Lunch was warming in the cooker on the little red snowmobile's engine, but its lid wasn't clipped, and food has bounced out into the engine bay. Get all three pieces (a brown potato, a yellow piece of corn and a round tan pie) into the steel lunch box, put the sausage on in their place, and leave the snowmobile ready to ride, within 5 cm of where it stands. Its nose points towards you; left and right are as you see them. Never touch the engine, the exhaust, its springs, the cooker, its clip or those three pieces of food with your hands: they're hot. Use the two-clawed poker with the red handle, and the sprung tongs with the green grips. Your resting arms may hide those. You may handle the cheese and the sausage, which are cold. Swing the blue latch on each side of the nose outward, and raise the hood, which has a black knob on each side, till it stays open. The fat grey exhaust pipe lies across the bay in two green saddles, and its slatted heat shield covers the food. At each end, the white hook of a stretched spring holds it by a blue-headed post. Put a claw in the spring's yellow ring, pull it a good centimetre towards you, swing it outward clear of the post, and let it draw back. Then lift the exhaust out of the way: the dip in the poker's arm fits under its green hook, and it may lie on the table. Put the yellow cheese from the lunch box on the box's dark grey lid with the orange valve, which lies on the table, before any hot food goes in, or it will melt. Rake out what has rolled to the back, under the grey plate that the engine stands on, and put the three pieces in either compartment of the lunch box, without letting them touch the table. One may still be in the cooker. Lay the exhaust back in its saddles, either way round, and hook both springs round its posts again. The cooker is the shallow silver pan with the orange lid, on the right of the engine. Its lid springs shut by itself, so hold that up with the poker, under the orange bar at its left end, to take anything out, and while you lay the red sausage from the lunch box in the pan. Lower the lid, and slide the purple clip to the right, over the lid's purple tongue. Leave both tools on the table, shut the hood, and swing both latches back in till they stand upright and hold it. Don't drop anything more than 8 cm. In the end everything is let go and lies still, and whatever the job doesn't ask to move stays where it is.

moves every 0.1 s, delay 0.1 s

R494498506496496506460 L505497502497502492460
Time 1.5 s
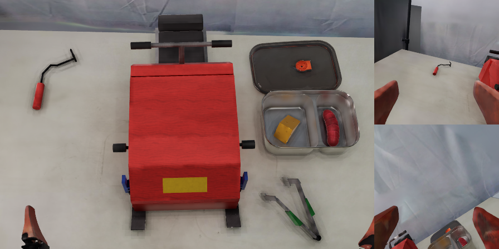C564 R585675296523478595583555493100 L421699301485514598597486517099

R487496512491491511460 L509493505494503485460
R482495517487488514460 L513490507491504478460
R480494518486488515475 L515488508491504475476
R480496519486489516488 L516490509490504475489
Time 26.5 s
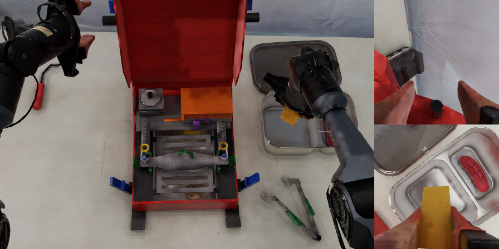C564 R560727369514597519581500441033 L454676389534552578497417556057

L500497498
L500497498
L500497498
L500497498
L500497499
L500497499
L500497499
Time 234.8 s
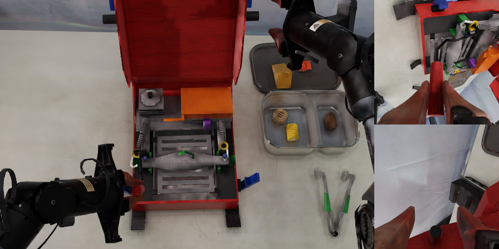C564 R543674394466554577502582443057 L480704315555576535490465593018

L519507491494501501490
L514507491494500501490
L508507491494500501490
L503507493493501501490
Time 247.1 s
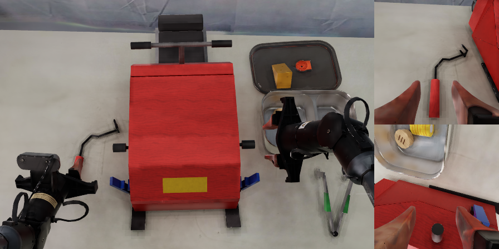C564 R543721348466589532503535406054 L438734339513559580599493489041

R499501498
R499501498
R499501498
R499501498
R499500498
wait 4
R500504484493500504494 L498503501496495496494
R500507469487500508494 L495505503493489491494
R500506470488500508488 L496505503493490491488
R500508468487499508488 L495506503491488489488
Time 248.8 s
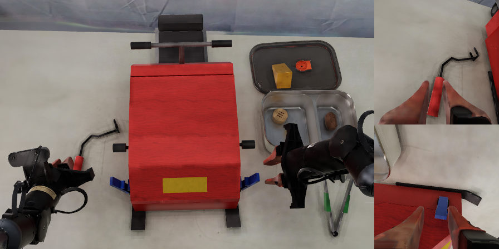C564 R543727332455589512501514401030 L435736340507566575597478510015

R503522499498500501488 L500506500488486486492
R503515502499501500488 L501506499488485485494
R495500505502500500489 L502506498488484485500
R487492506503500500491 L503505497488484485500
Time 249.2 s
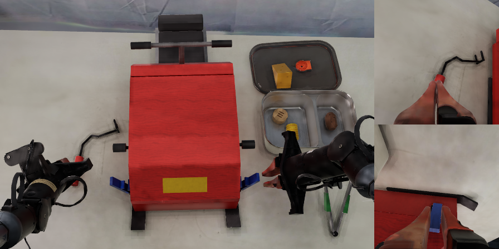C564 R543732330454588510501512401013 L435737340506573568590467528000

R482491505503500500494 L505504496488484485500
R480490506503501500495 L507503495488484485500
R482490507503501500500 L509502495488485484500
R482490506 L511501494487485484500
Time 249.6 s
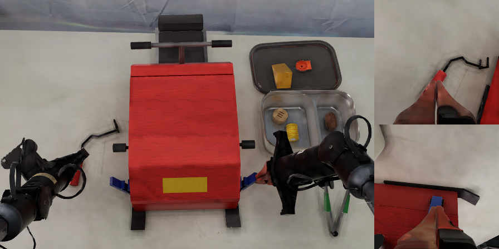C564 R537731330454588510501512401000 L435738340506580560577458548000

R484494505 L512500493487485484500
R485497505501500500504 L513499493487485485500
R490498505 L515498492487485485500
R494499505 L516496491487486485500
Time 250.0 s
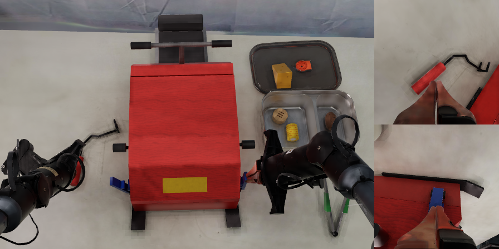C564 R533730330454588510501512401000 L438738338510586551558454567000

R495499506 L518494490487486485500
R495499506 L520493490486486484500
R495499505 L522492489486485483500
R495499505 L522491488485486484500
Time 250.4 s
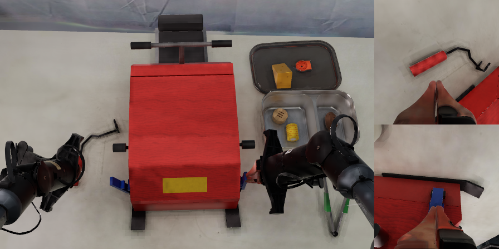C564 R533730330454588510501512401000 L442736336515590541539456581000

R508492505502499500500 L523490487485487484500
R521485505 L524488487485487484500
R528481500505496498540 L525486486484488484500
R531480495507494496540 L526485485484488485500
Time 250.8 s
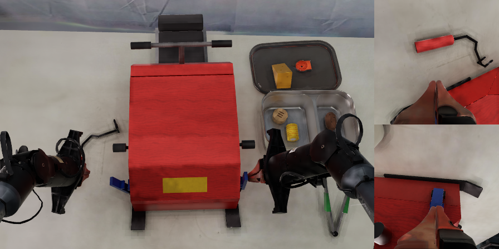C564 R536728330454588511500512401006 L447732333524592531518464592000

R523480491511490493540 L527483484483489485500
R516481488513488492539 L527482482483489485500
R512481488515487491526 L522499483485492488500
R511480488515487491511 L518517484487495491500
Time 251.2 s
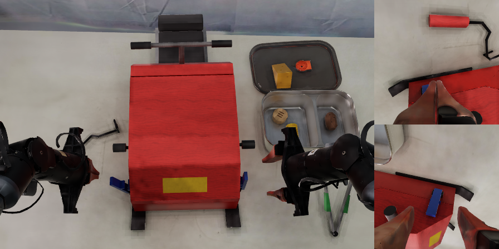C564 R542720327458589517510523403063 L453728330533592521500477597000

R510483490514488491500 L512519489491498495500
R509485492512489492500 L508515491493500497500
R508489494510492494500 L511505498497501499500
R507491496508493495500 L516499502
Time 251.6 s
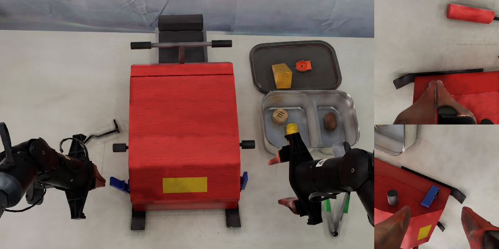C564 R545714323463590524523534409069 L456731327537592516494485599000

R505495499506496496500 L521497500
R503498501504497497500 L522496498497502500500
R503500503502498498500 L522496497497502500500
R503500504502498498500 L522495497497502500500
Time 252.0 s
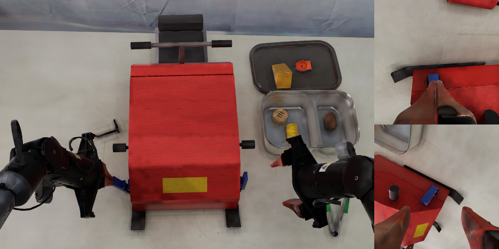C564 R545712322464589527528538411069 L461729327537592516495485599000

R503500504502498498500 L521497499498501500500
R502500503 L520498501
R502499503 L514500500
R502500503 L509502499
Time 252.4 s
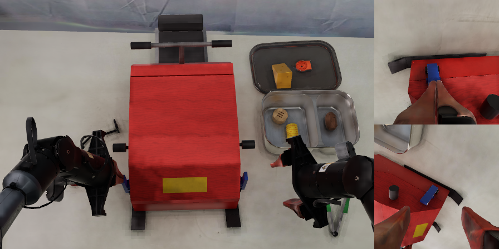C564 R545712322464589527528538412069 L466728328536592516494485599000

R502500503 L507502499
R502499503 L507502499
R502499503 L507502498
R502500503 L508501498
R501500503 L494497494498502499500
R501499503 L480492491498503499500
R502500503 L479492490497503499500
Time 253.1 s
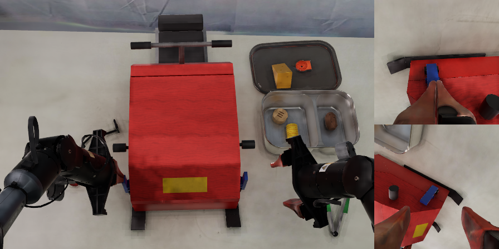C564 R546712322464589527528538412069 L465727328535592517494485599000

R502499504 L480486484501508500540
R502499504 L483482480505512501540
R502499503 L489485483505511501540
R502499503 L493485482506513502538
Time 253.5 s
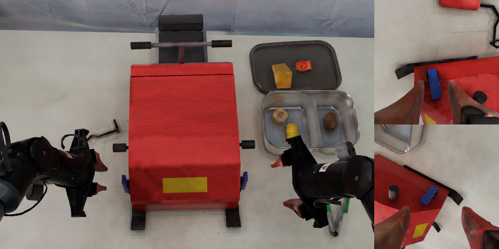C564 R546712322464590527528538412069 L458722326536591520500479598038

R501499503 L495485482507513502525
R501500503 L496487482507513502510
R502499503 L497488484506512502500
R502499504 L499490485505510501500
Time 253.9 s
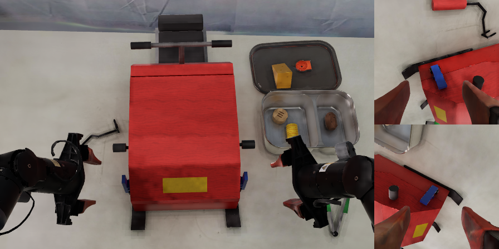C564 R546712322464590527529538412069 L455717323537589526511468594070

R502499504 L500491487504509500500
R502499503 L501493489502508500500
R502499503 L502494489501507499500
R501499503 L502495489501507500500
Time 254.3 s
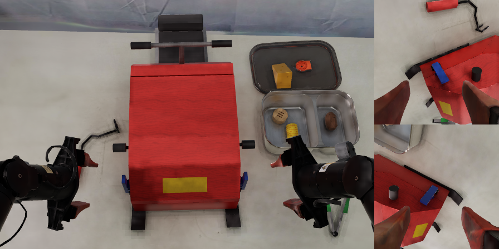C564 R546712322464590527529538412069 L454713321537588529518462591070

R501499503 L502496490501506499500
R501499503 L503498492499504499500
R502499504 L504500493498503499500
R502499504 L502501496498503501500
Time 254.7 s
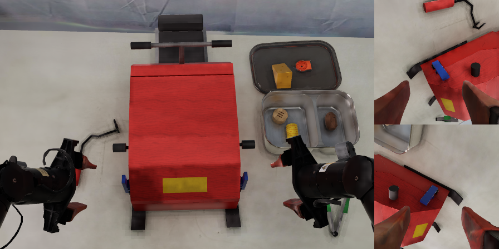C564 R546712322464590527529538412069 L453712319538587531521459589070

R502499503 L500501499499503502500
R501499503 L500502498499503502500
R501499503 L501501497499503501500
R501499503 L502501497498503501500
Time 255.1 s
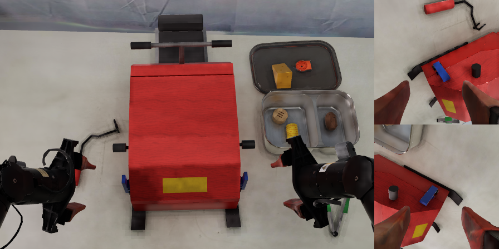C564 R546712322465590527529538412069 L453712319537588531522459589070

R501499503 L502501497498503500500
R501499503 L502501497498503500500
R501499503 L503500497498503500500
R500499503 L504501497498503500500
R500499503 L503501497498502500500
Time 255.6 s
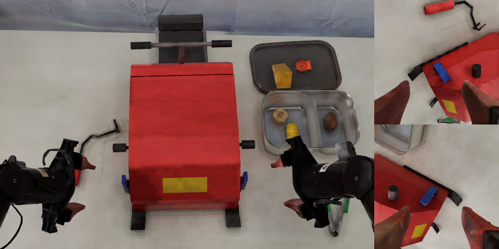C564 R546713322465590527530538412069 L453712319537588531523459588070

R500499503 L503501497
R500499503 L503501497
R500499503 L503500497
R500499503 L503500497
R500499503 L503500497498503500500
L503501497498503500500
L503500497498503500500
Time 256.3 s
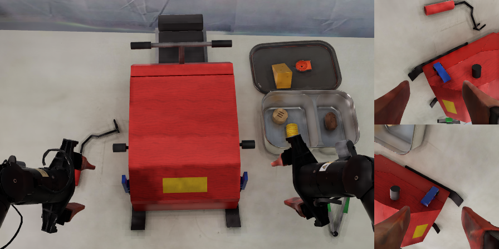C564 R546712323465590528530539413069 L453712319537588531523459588070

L503500497
L503500497
L503500497
L503500497
L503501498
L502501498
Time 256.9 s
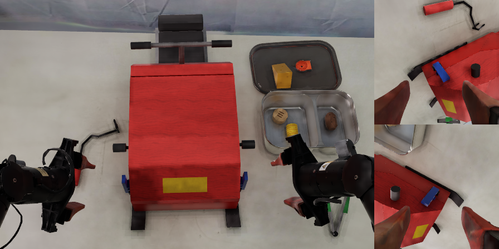C564 R546712323465590527530538413069 L453712319537588531523459588070

L502502499
L501502499
L501502500
L501502500
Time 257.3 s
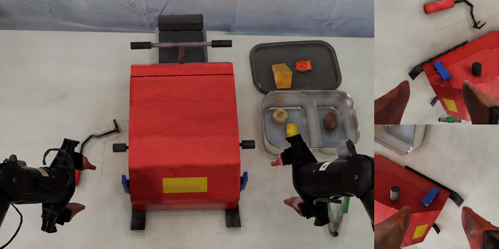C564 R546712323465590527530538413069 L453712319537588530524460588070

L501502500
hold
hold
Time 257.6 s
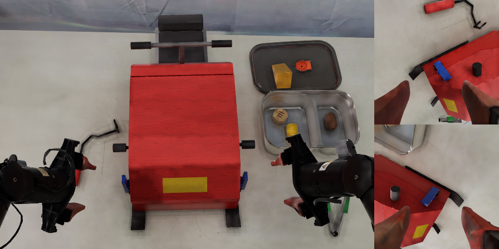C564 R546712323465590527530538413069 L453712319537588530524460588070

done
